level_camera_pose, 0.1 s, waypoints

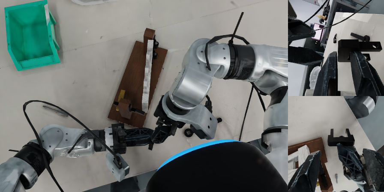R 36 542 83, -26 92 -29, -35 -37 -86, 56. L 18 579 72, 98 14 11, -10 94 -34, 14. Camera 675, 0 96 28, 100 0 0
R509636271474592471465463414056 L504645268598514511490594466014

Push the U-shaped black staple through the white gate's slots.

R508638270474592471465463414057 L504645268598515511490593466000
